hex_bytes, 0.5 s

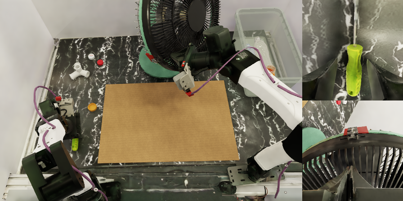R 45 642 542, -85 45 27, -41 -89 20, 0. L -370 916 375, -6 90 42, 99 1 12, 44. Camera 942, -4 86 50, 100 5 0

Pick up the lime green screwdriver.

800800800800800800FFF7E77FC83A8018107F1FFF
